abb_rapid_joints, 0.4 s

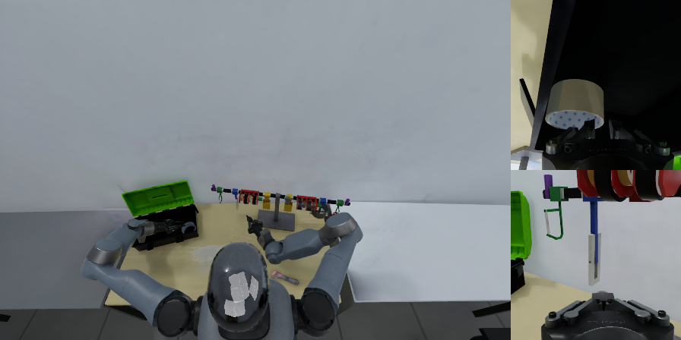R joints -156 -57 80 113 77 29 53, 528 29 143, 83 50 -26, 51 -86 0, 0. L joints 141 27 -57 -59 92 26 -53, 532 429 58, 44 -65 -61, 83 56 0, 20. Camera -111 -51 1242, 68 2 -74, 0 -100 -3
T_ROB_R: MoveAbsJ [-156.4,-56.6,79.9,112.8,76.5,28.6,52.9], vmax, fine, tool0;
T_ROB_R: g_MoveTo 0.0;
T_ROB_L: MoveAbsJ [141.3,27.0,-57.3,-59.0,91.6,25.8,-53.1], vmax, fine, tool0;
T_ROB_L: g_MoveTo 19.7;

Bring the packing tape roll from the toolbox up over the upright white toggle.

T_ROB_L: MoveAbsJ [145.7,29.4,-60.6,-57.9,91.4,25.8,-51.1], vmax, fine, tool0;
T_ROB_L: g_MoveTo 17.4;
